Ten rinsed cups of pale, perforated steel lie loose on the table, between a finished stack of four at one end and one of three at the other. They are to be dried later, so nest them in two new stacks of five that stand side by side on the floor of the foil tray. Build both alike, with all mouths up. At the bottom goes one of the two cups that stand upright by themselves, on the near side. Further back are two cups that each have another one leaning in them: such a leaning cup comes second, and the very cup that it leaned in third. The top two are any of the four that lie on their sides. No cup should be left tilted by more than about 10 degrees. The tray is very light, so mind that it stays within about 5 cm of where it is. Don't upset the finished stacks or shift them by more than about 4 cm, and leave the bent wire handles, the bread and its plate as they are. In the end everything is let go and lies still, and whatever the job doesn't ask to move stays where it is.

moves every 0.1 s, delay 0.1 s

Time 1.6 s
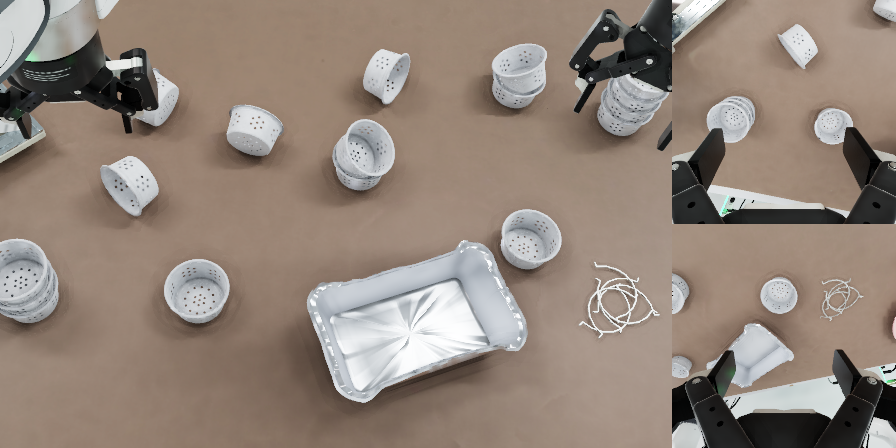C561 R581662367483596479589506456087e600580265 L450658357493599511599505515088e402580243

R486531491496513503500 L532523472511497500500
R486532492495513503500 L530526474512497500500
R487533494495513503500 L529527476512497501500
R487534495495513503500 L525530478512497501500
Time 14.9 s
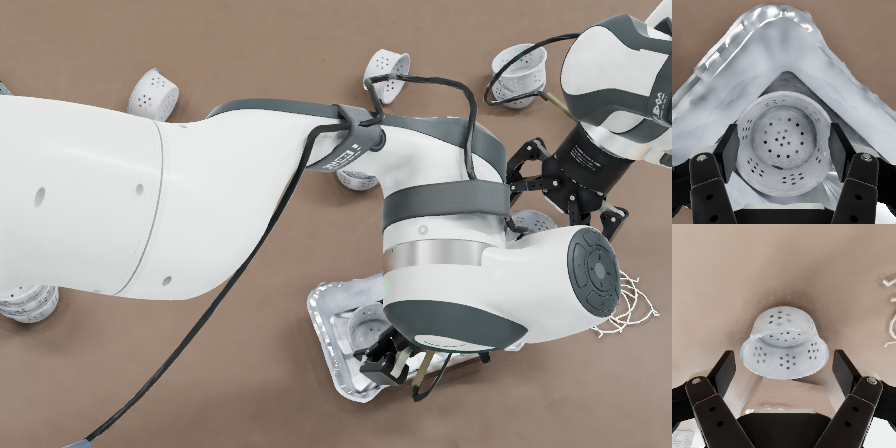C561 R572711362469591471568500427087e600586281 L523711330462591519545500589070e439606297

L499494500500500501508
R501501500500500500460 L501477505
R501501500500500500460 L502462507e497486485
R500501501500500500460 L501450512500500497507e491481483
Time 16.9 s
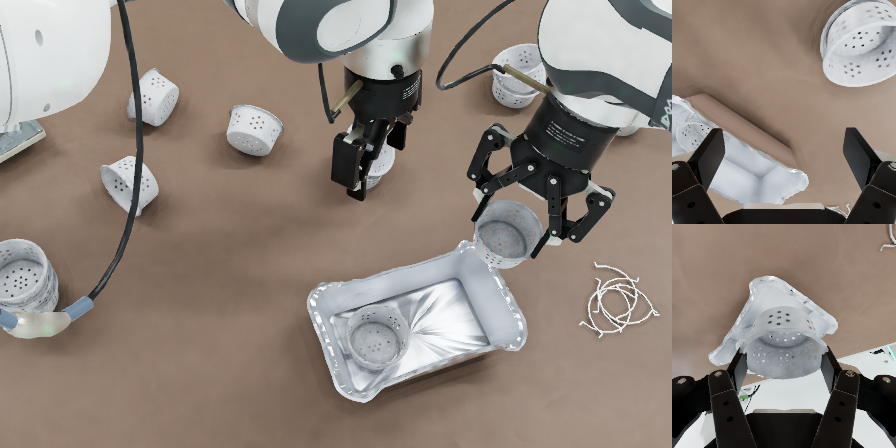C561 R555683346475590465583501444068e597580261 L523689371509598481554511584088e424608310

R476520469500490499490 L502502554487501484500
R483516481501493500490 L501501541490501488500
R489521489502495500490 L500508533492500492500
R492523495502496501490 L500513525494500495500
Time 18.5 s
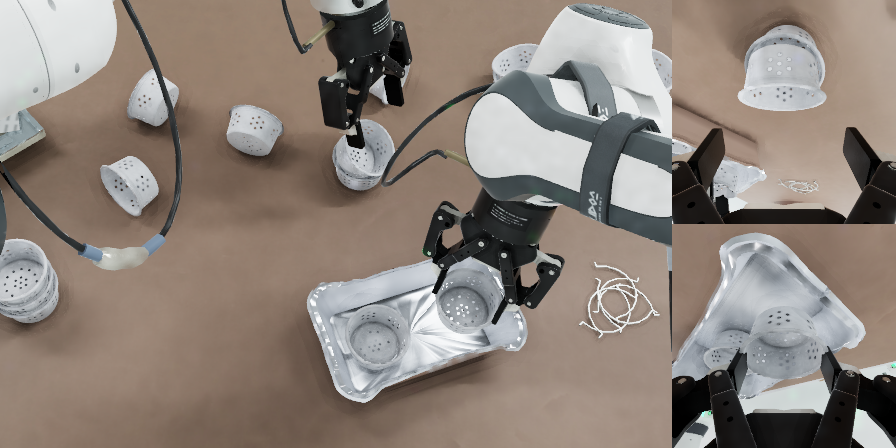C561 R548700334481591462588498452068e595580262 L525694389526591467557513581088e427629322

R491505505500497503490 L498499499
R492504505501497503490 L498499499
R492504505501497503490 L498500499
R492504505501497502490 L498500499
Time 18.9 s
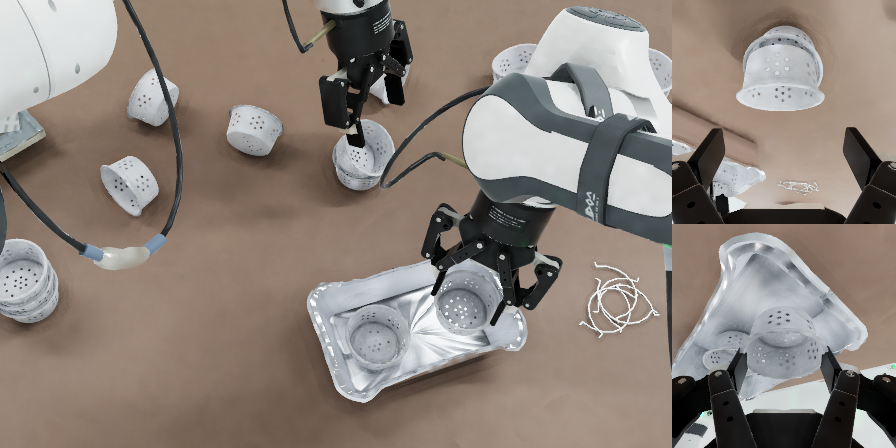C561 R548700334481591463588498452068e595580262 L525694389526591467557513581088e427630322

R493503504500498502490 L498500499
R494502503 L498500499
R495500503 L498500498
R496499503 L498500498
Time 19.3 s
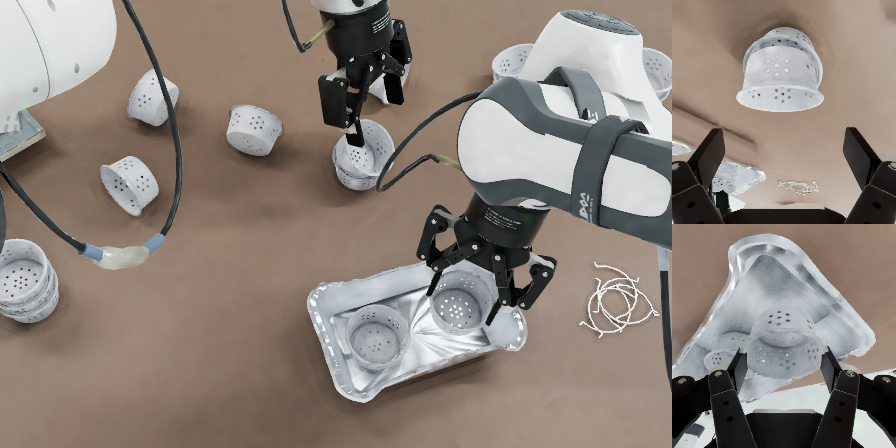C561 R547702335481591463589500454068e595580263 L525694389526591467557513581088e427630322

R497498503 L499500498
R499498502
hold
hold
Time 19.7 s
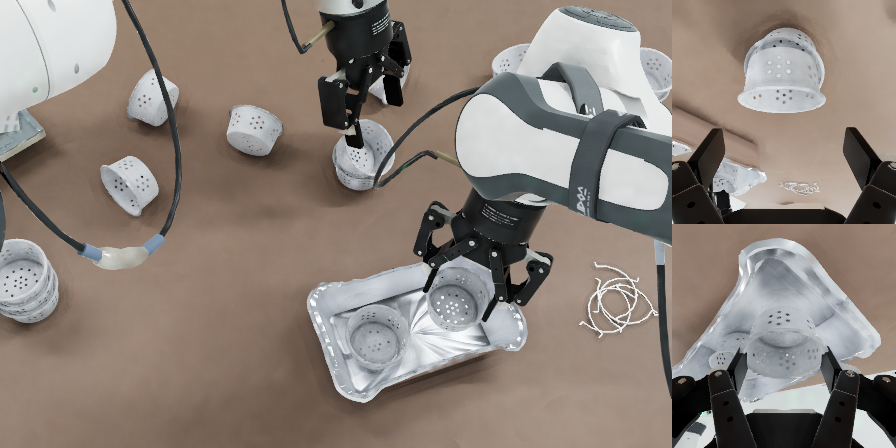C561 R546702336480591463589501454068e594580264 L525695389525591467557513581088e427629322

hold
hold
hold
hold
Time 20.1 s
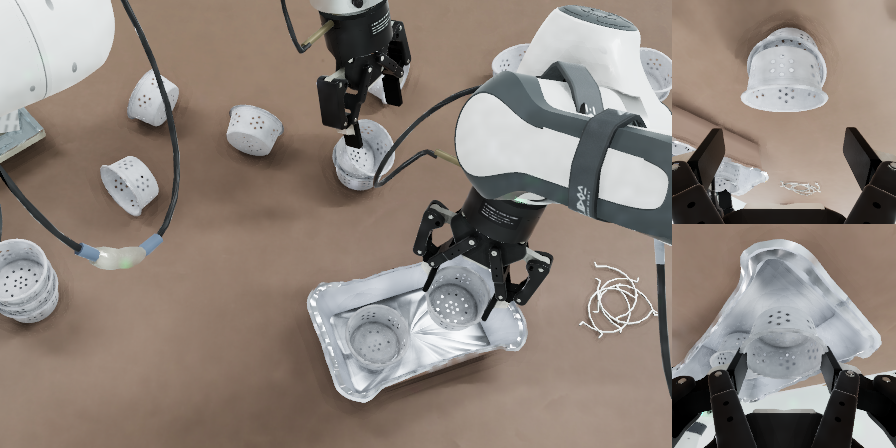C561 R546702336480591463589501454068e594580264 L524694389525591467557513581088e427629322

hold
hold
hold
hold
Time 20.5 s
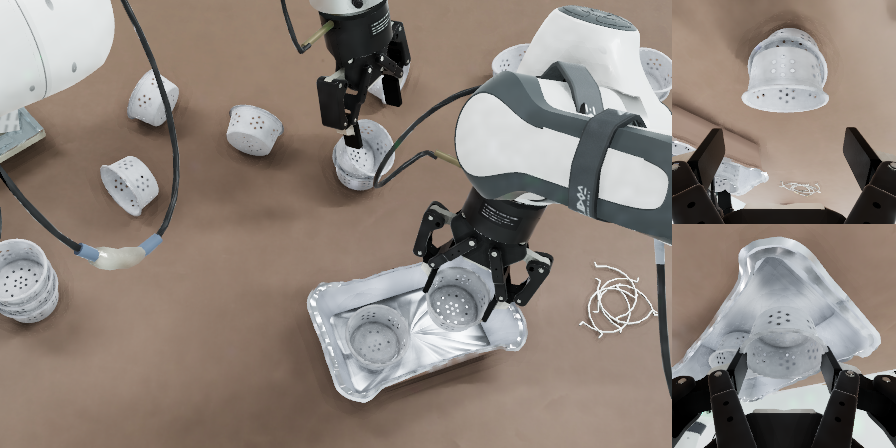C561 R546702336480591462589500454068e594580264 L524694389525591467557513581088e427629322

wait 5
R501506500 L500510499
R501512499 L500517498
R501514499 L499518498501501500500
R501517499 L498518497
R501518500 L498516498
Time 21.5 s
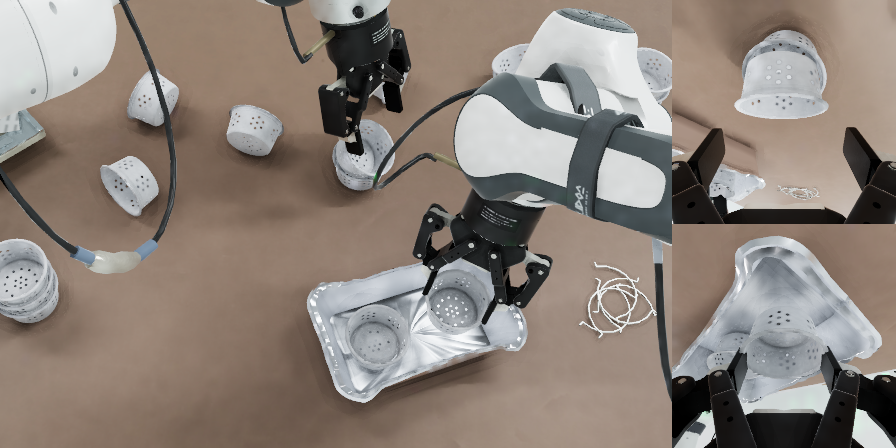C561 R546703335480590461589500454068e594581265 L525698388525591468557513581088e426629323

R501517500 L497514498
R501516500 L497511499
R501515500 L497510499
R501514500 L497510500
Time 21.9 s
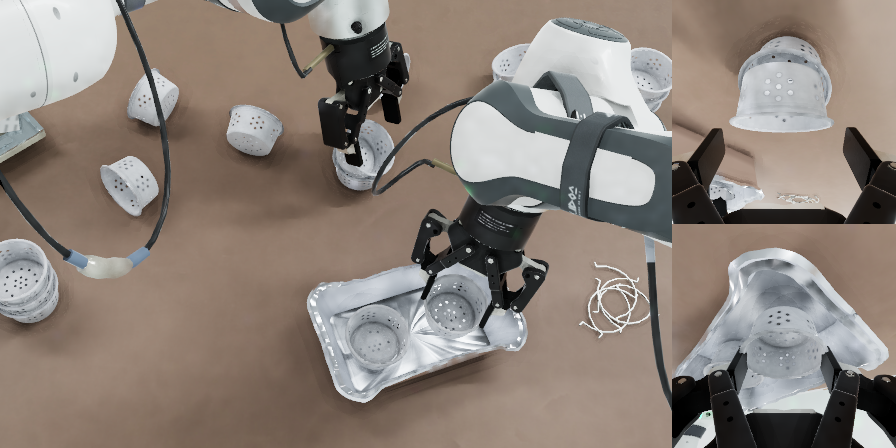C561 R546706335480590461589499454068e594581268 L525702387526591468556513581088e425629323

R501514500 L497510500
R501513499 L497509500
R500510499 L497506500
R500508499 L497504501
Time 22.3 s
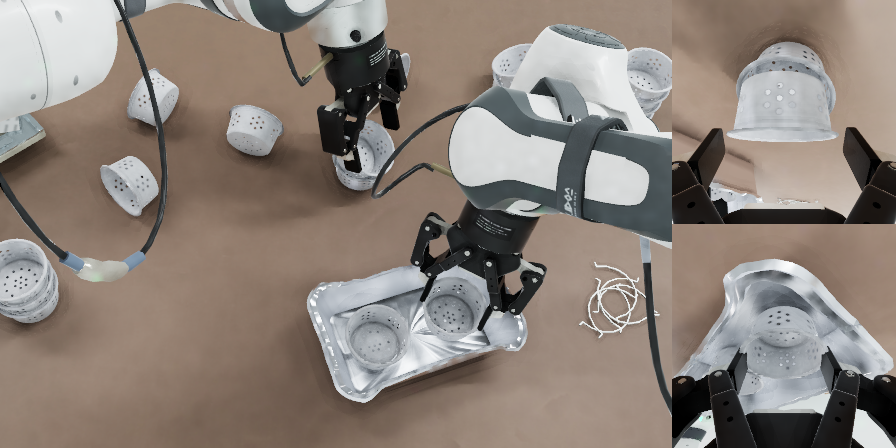C561 R546708335480590461588499453068e594582269 L525705387526591468556513582088e424629323

R500507499 L498502502
R500506499 L498500502
R500506499 L498500502
R500506498 L498500502
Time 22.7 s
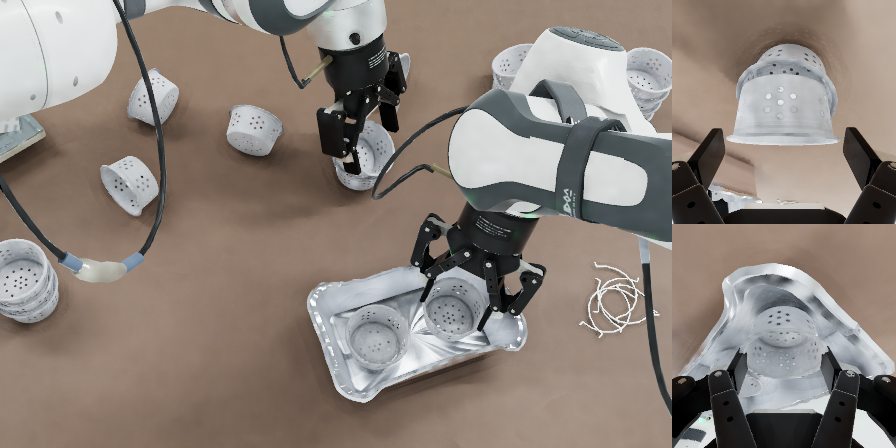C561 R546709336480590461588499453068e594582269 L525705387525591468556513582088e424629323

R500504498 L498500502
R500502499
hold
hold
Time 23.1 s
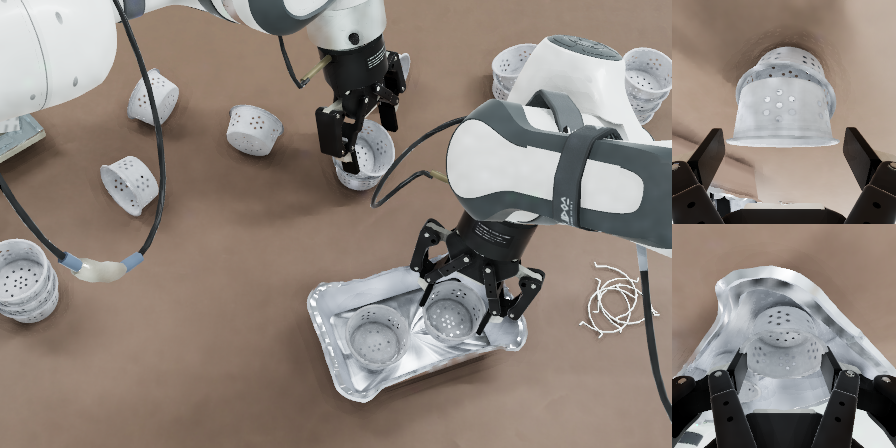C561 R546710335480591462589500454068e594582269 L524705387525591468557513581088e424629323

hold
hold
hold
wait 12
R500498500499500500514
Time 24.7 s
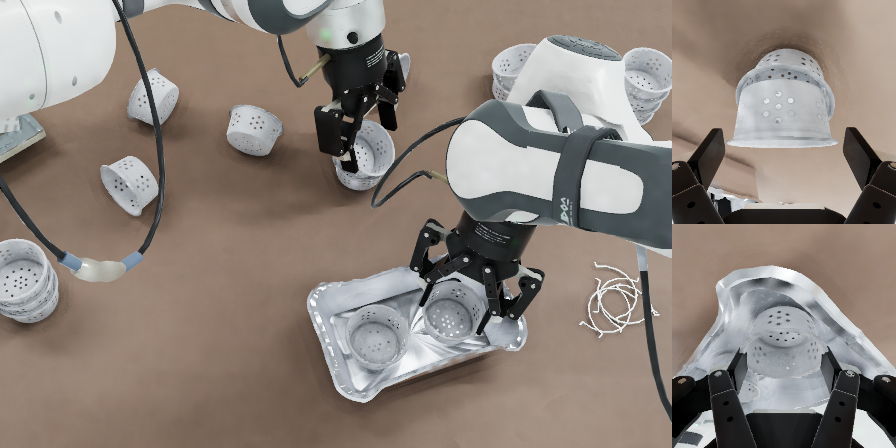C561 R546710335480591462589500454068e594582269 L524705387525591468558512581088e424629323

R500498500499500500512
R500495500499500500512
R500492499499500500508
R500478499
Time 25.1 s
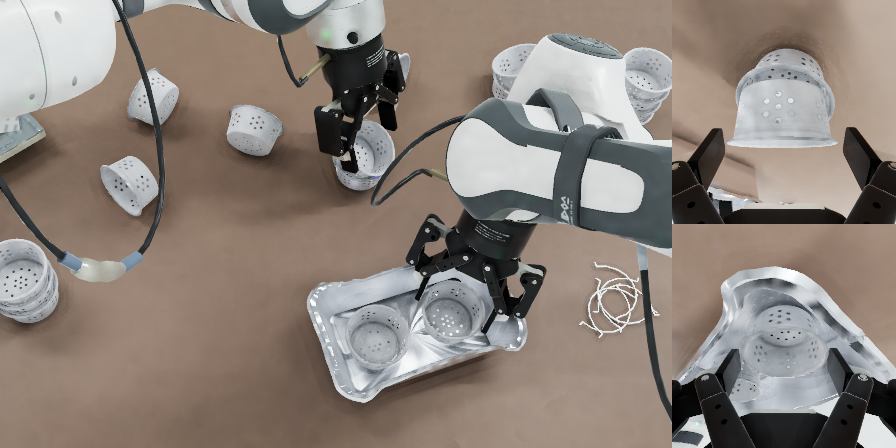C561 R546710336480591463589501454080e594581268 L524705387525591468558512581088e424629323

R501465498
R503457505501496502508 L501500499499500500460
R506455513504492503508 L501500499499500500460
R510464525506487505507 L501500499499500500460
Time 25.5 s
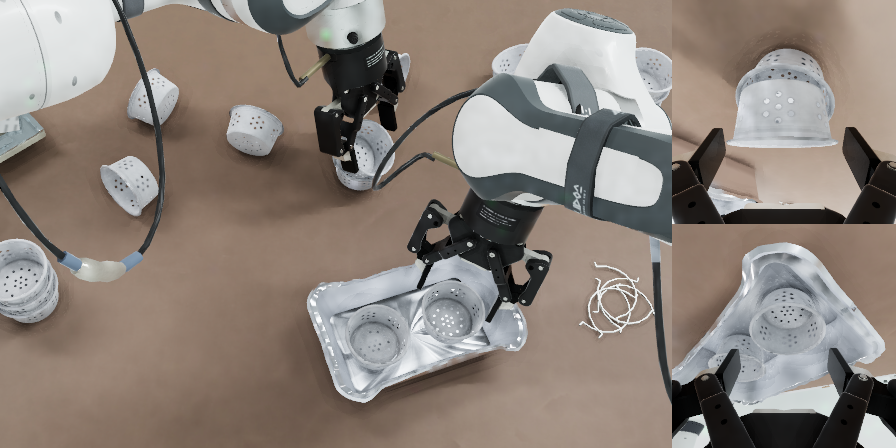C561 R546701337480591463590502456084e594581265 L524705387525591468558512581080e424629323

R514475534508483506500 L501500499499500500460
R518485542508480506500 L501486499499500500460
R521492546508479505500 L501471499499500500460
R522497549508478504500 L501460494497502501460
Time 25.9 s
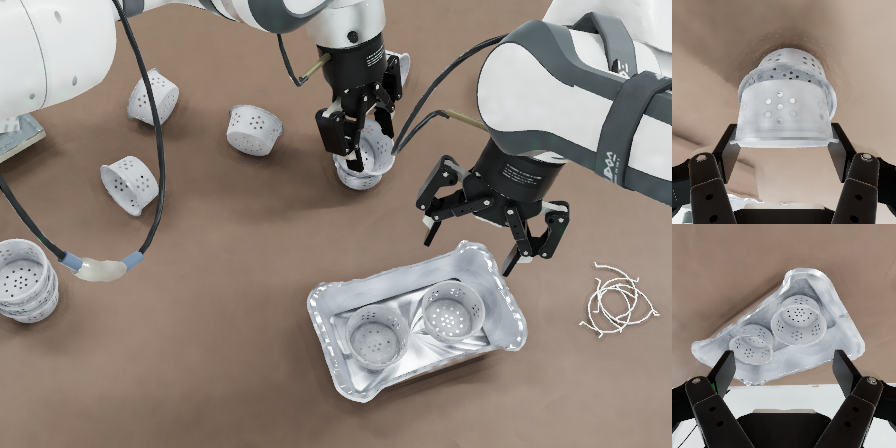C561 R548690347477593470595516474088e596580263 L524704387525592468558512581068e425628323

R521501552508478503500 L502452487494503501490
R521503553508478503500 L504456475490505501490
R520505555508478503500 L507464466488505500490
R520506556508477502500 L509475458487505499490
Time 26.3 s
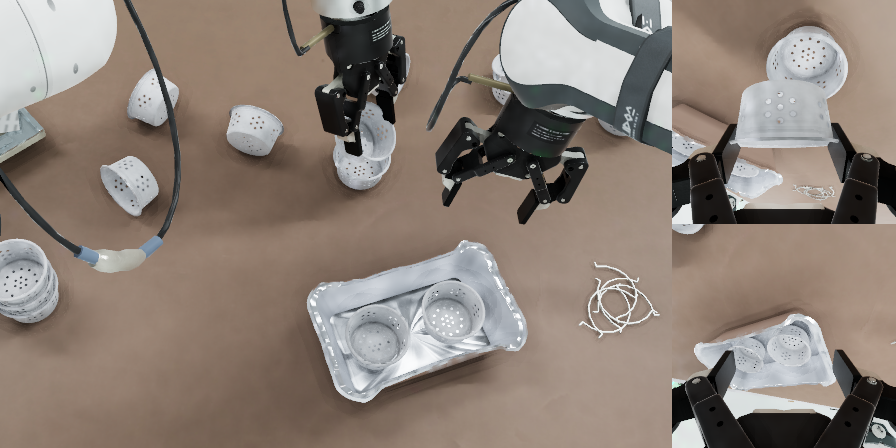C561 R552687359477594475597523494088e596581267 L523692384519591464561518577068e427628321

R520507556509477502500 L510483454486505498490
R519507557509478502500 L508488451485505498490
R519508557509478502500 L506490449485505499490
R520508557509478501500 L505493446485505499490
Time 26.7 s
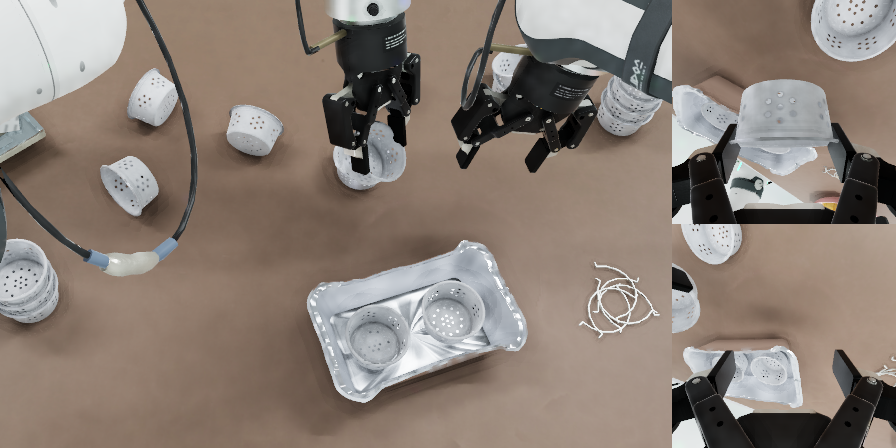C561 R556686373476595480594527518088e597583275 L524687372516587453566526570068e429627320

R520509558510478501500 L504495445485505500490
R520510558510478500500 L501496444485505500490
R520511558510478500500 L499496444485505500490
R520512558509478500500 L498496444485505500490
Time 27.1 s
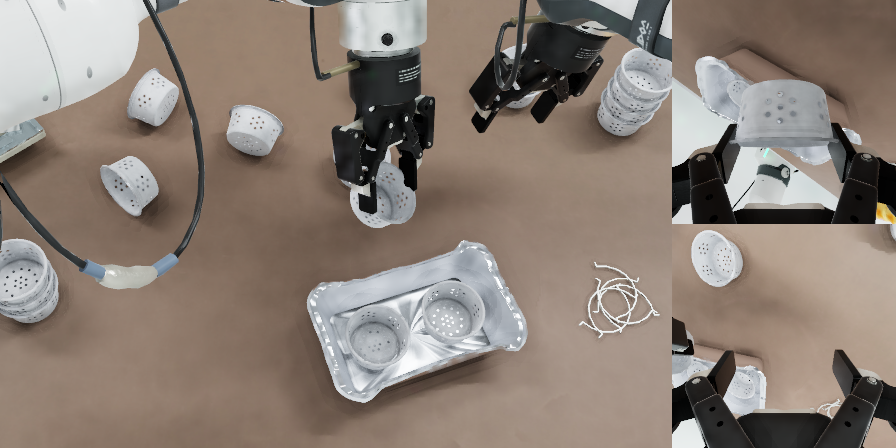C561 R561684387476596486587527541088e598587283 L526687357511580441571535561068e429626320

R520513558509477500500 L497497444485504500490e488484496
R520514558510478499500 L497499444485504500490e489485496
R520515559510478499500 L497501445485504500490
R519516558510478499500 L495506447486505500490
